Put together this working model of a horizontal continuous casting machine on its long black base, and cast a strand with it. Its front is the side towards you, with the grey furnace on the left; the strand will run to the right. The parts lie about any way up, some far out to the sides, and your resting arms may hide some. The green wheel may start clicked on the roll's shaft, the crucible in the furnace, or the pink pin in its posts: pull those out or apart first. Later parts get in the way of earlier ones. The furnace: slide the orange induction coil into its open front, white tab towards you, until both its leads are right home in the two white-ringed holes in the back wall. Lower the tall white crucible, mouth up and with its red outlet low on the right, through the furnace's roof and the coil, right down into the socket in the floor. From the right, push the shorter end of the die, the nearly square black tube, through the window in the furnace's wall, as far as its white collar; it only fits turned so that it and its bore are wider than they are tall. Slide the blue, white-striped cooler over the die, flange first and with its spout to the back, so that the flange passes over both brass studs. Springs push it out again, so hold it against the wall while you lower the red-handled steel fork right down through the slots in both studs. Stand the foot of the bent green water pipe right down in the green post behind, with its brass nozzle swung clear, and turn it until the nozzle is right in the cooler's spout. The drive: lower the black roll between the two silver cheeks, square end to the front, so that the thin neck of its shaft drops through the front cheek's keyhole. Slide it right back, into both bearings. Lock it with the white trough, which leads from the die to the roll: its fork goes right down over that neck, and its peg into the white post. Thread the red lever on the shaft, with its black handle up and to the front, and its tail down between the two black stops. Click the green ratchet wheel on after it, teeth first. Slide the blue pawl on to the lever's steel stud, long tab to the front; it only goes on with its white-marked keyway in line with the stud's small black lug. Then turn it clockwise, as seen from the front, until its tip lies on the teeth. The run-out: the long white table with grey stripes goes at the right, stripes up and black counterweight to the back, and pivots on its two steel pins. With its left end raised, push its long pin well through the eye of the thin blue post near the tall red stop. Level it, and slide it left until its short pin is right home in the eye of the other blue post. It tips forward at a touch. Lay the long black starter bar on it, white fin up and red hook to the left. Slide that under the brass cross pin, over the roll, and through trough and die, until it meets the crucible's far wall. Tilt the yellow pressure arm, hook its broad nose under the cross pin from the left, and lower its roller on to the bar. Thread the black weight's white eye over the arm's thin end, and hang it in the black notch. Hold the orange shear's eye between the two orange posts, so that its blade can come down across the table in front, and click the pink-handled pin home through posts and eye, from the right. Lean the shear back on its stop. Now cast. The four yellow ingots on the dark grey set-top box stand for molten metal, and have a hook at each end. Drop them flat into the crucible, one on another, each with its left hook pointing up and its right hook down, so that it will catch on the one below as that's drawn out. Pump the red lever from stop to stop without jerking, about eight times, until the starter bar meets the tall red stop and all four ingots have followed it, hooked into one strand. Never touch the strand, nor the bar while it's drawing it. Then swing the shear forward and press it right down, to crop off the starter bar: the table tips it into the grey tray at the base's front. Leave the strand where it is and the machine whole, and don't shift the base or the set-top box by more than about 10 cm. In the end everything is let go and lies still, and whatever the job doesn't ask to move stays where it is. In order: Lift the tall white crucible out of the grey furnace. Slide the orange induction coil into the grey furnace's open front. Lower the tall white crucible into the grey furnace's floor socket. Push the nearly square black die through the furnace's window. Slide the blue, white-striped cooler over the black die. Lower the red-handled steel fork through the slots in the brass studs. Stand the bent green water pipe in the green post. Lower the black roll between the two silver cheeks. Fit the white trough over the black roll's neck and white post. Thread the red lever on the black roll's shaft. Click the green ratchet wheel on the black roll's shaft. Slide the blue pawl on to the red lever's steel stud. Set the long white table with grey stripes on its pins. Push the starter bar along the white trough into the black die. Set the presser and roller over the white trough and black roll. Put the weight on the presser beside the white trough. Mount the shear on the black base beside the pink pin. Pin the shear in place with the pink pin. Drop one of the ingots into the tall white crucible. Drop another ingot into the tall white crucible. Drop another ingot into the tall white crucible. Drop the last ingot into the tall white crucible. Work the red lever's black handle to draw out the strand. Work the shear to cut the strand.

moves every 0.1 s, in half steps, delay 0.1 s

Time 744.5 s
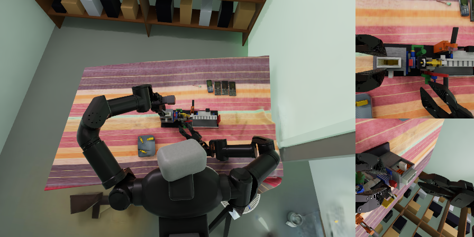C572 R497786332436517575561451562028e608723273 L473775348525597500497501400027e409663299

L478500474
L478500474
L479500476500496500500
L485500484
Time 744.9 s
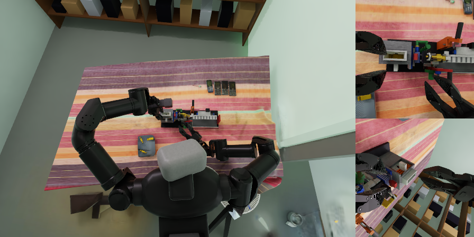C572 R497786332436517575561451562028e608723273 L469775343525597501499501400032e404662296

L485504481
L483506481
L477510477500496500500
L479508479
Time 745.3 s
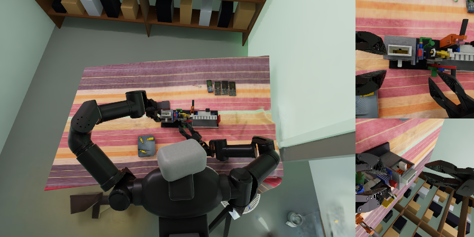C572 R497786332436517575561451562028e608723273 L465776340525597501500501400032e401662293

L481510475
L480508477500496500500
L479510476
L480508477
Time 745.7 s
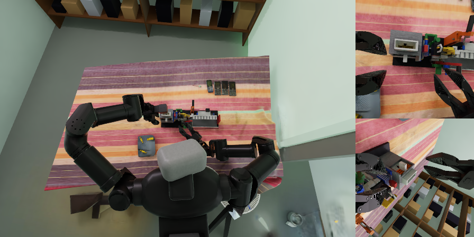C572 R497786332436517575561451562028e608723273 L462778336525597502503502400032e397662291

L480508477500498503500
L481508479501496502500
L482508476e475512484
L479510476500496500500
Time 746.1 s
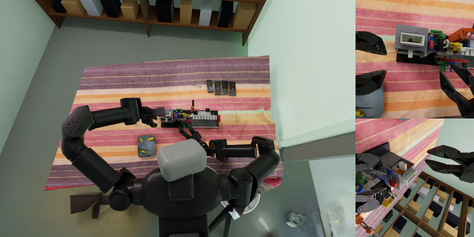C572 R497786332436517575561451562028e608723273 L458779332525597503505502400032e393663288

L482510476
L482510473497498500500
L479510476498496501500
L481508479
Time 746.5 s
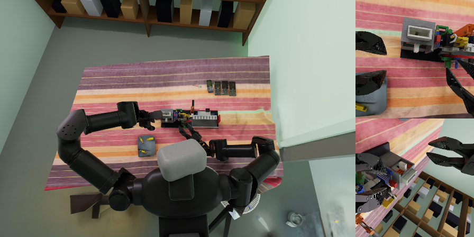C572 R497786332436517575561451562028e608723273 L454781327525597504507502400032e389665285

L483508478
L480508477500498500500
L480510477500496500500
L479510476
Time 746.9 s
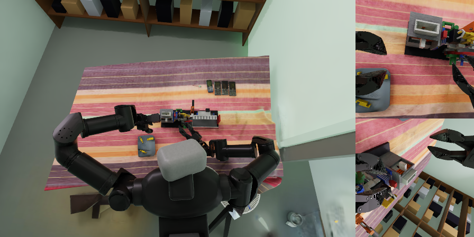C572 R497786332436517575561451562028e608723273 L451783323524597504509502400032e385666281

L480508477500496500500
L480508477
L480508477
L481508479501498502500
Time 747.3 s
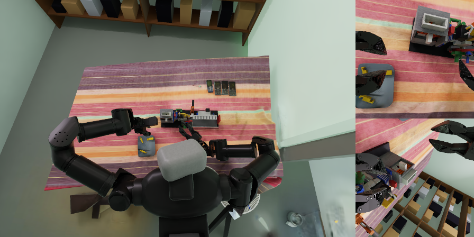C572 R497786332436517575561451562028e608723273 L447785319524597505511502401032e382667277

L484508479
L485508481500498500500
L485506484
L488506484500496500500
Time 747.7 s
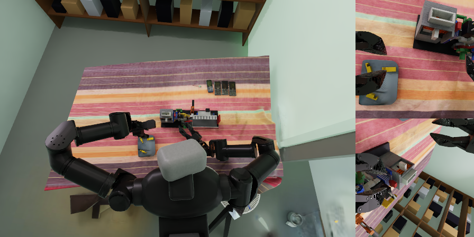C572 R497786332436517575561451562028e608723273 L444786316524597506512503401032e379668274

L489504486
L490504487
L492504489
L492504489
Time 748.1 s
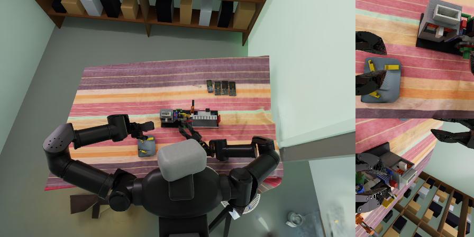C572 R497786332436517575561451562028e608723273 L442787313524597506514503401032e377669271

L492504489
L493502490500498500500
L494502489
L494502492
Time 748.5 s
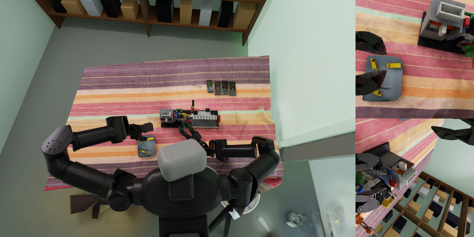C572 R497786332436517575561451562028e608723273 L440788312524597506514503401032e376670269

L494504492
L493504490
L493502490500498500500
L493502490
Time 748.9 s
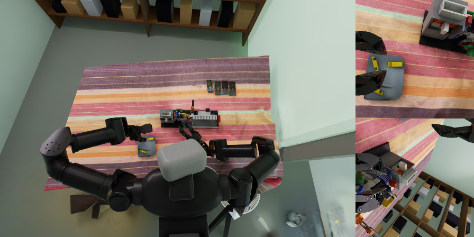C572 R497786332436517575561451562028e608723273 L439789310524597507515503401032e375671267

L494502492
L494504492
L495502494
L498500494
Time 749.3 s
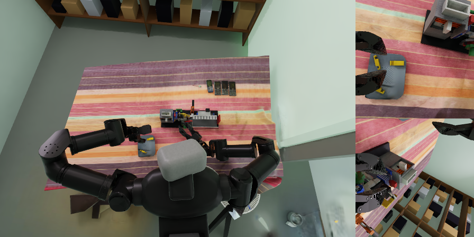C572 R497786332436517575561451562028e608723273 L438789309524597507515503401032e374672265

hold
hold
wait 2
L503512500
L505524504
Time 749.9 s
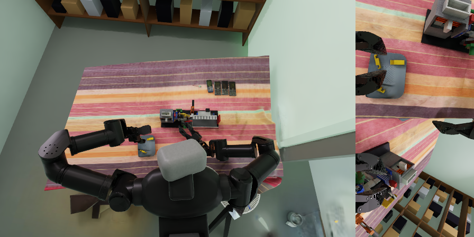C572 R497786332436517575561451562028e608723273 L438789309524597507515503401032e374672265

L507530502
L507530502497498500500
L508530501
L505520504
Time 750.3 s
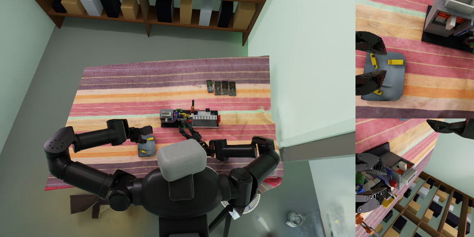C572 R497786332436517575561451562028e608723273 L439795309524597506516503401032e376673269

L507520502
L508524504
L507530502
L508530501497500500500
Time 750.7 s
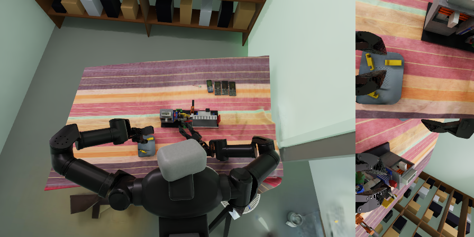C572 R497786332436517575561451562028e608723273 L440800310524597506516502401032e378675273

L510530503
L506522505
L506522501
L507526502
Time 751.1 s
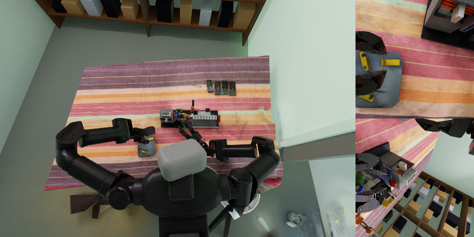C572 R497786332436517575561451562028e608723273 L441805310524597505516501401032e380678277

L508528501
L507520502
L507516502
L507516502
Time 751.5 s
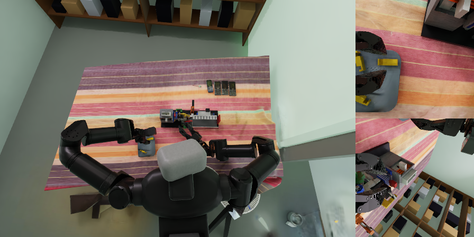C572 R497786332436517575561451562028e608723273 L442809310524597505516501401032e382680279

L506516501
L506514501
L504508502500500500467
L502502503500500500467
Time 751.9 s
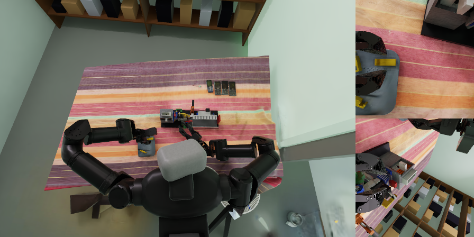C572 R497786332436517575561451562028e608723273 L443812310524597505516501401028e383682281

L502500503500500500476
L501500502500500500485
L501500502500498500485
L501500502500498500485
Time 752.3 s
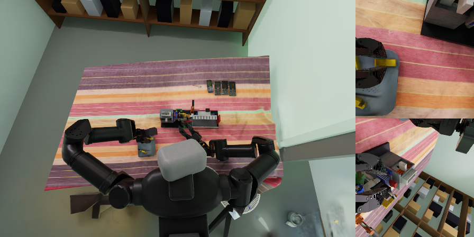C572 R497786332436517575561451562028e608723273 L443812310523597505516501401016e383682281

L501488502
L501476502
L503478500
L503478500
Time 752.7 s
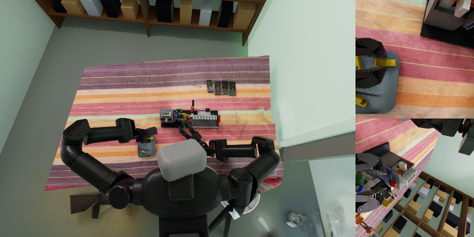C572 R497786332436517575561451562028e608723273 L443810310523597505516502401016e382681280

L502474499
L501468502
L500468500
L500470500
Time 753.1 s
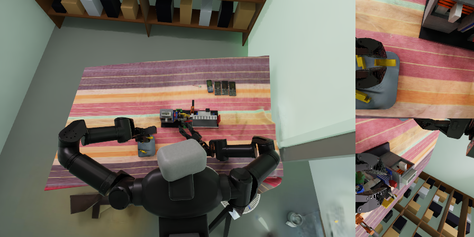C572 R497786332436517575561451562028e608723273 L443804310523597505516501401016e381678279

L502470499
L503468500
L503468500e489494483
L501470502e488496481
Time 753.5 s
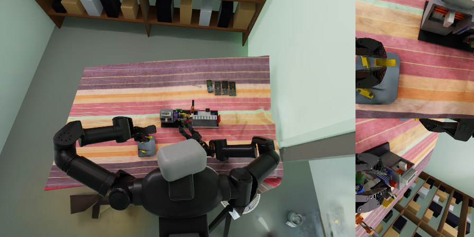C572 R497786332436517575561451562028e608723273 L443798310523597505516501401016e380675276

L504476505
L504486505
L501494502
hold
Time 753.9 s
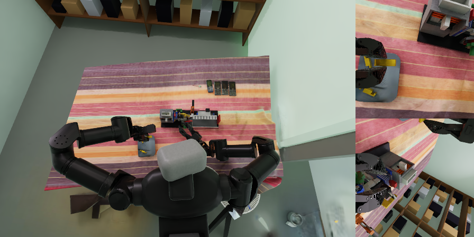C572 R497786332436517575561451562028e608723273 L443795310523597505516501401016e378674274

hold
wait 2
L503492508
L505482516498502501490
L504476525
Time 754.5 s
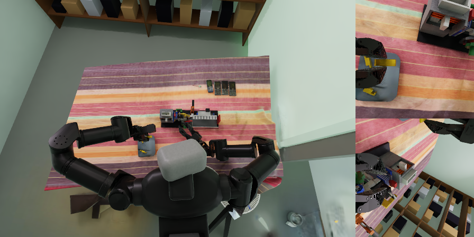C572 R497786332436517575561451562028e608723273 L443794310523597504516500401016e378674274

L503476528503502500490
L503478523501502502490
L503476523
L503480523501502502490
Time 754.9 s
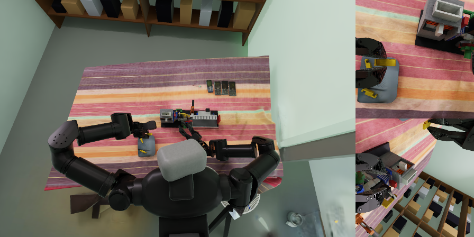C572 R497786332436517575561451562028e608723273 L444789314523597504514500401016e380671275

L505482524
L507482525501502502490
L508480527
L508480527503502500490
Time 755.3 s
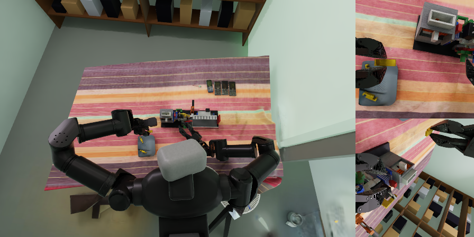C572 R497786332436517575561451562028e608723273 L445786318522598504513501401016e381669277

L508480527503504500490
L509480528
L510480530
L509482526500502500490
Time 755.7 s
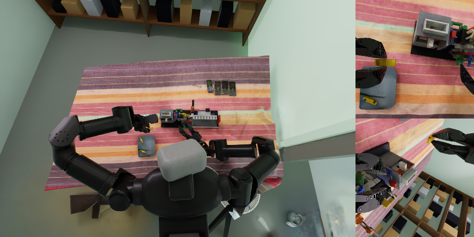C572 R497786332436517575561451562028e608723273 L446782323521598504511502401016e383667279

L511484524
L515486526501504502490
L518486527
L519484525
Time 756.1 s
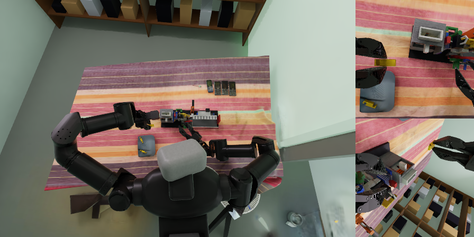C572 R497786332436517575561451562028e608723273 L448779327521598503509502400016e386665282

L517486525502502499490
L517486525
L517488525502504499490
L517488522
